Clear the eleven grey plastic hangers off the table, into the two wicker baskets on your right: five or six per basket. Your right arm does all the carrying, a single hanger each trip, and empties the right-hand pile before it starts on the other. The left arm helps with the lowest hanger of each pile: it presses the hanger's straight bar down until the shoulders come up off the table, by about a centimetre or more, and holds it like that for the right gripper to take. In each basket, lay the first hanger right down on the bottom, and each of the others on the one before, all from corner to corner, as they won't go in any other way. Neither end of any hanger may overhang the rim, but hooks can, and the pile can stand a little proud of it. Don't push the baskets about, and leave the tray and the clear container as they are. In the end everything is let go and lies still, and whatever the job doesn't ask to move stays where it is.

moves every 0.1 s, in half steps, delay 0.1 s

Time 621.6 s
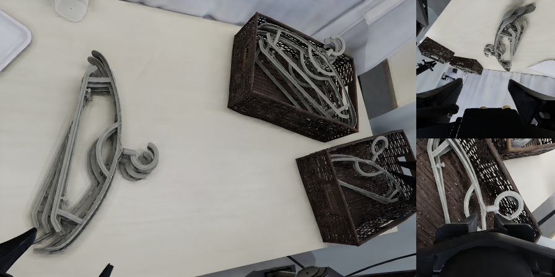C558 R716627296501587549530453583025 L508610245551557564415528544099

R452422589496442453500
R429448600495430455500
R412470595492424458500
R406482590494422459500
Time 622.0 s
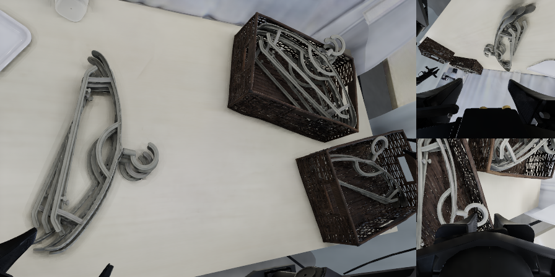C558 R708615310505587549494451587025 L508610245551557564415528544099

R400490585492420461500
R397494582494420462500
R392498575494420462500
R389506570495418463500
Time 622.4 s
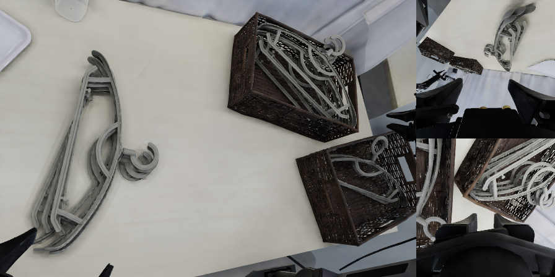C558 R691614325499588548449458575025 L508610245551557564415528544099

R384510563495418463500
R381510557497418465500
R378510552498420466500
R376510548500420465500
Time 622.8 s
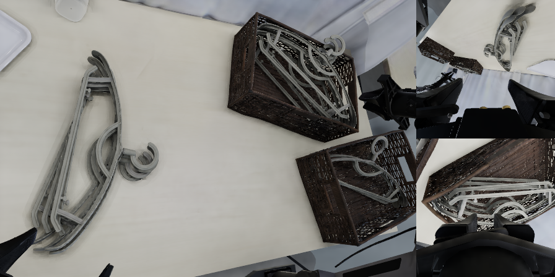C558 R670616335492589544415471544025 L508610245551557564415528544099

R373512542501418466500
R372512538504418466500
R370510531505418467500
R371510527505418467500
